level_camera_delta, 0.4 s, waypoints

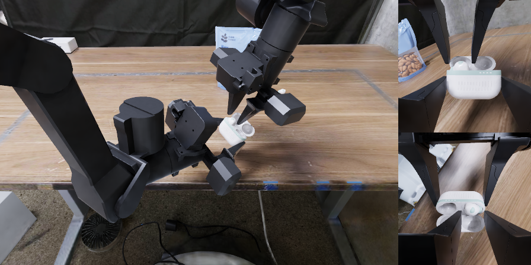R 68 263 360, -33 94 2, -53 -21 82, 25. L 52 294 342, 80 14 59, 55 24 -80, 57. Camera 376, -1 65 76, 100 2 0

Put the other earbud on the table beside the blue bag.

R497503499500499500486 L499500501500500500460
